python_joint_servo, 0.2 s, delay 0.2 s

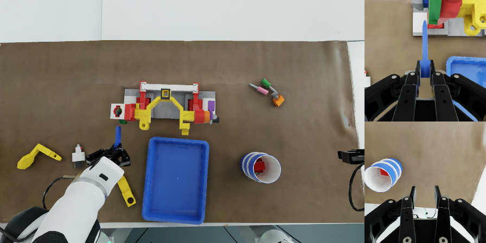R joints -4 -23 -2 -121 -1 97 -10, 430 -455 307, -1 0 -100, 9 -100 0, 36. L joints 0 -34 -31 -151 -9 151 -19, 452 220 201, 50 -3 -86, -3 -100 1, 15. Camera 459 2 858, 12 0 -99, -1 -100 0
right.servo_j([-0.078, -0.406, -0.041, -2.106, -0.019, 1.697, -0.169])
right.gripper.move(0.036)
left.servo_j([-0.004, -0.589, -0.543, -2.643, -0.163, 2.627, -0.327])
left.gripper.move(0.015)

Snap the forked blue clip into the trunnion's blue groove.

left.servo_j([0.036, -0.531, -0.565, -2.596, -0.143, 2.637, -0.326])
left.gripper.move(0.000)
